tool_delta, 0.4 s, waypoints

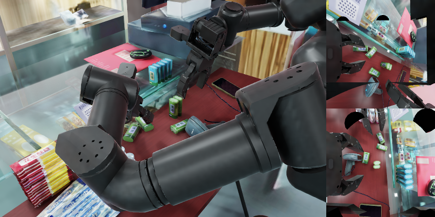R 95 558 898, -18 98 13, 68 3 73, 94. L -83 603 808, 17 80 58, 96 1 -29, 55. Camera 694, 0 57 82, 100 0 0

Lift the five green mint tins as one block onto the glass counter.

R489456504492489524501 L470475462517477489499
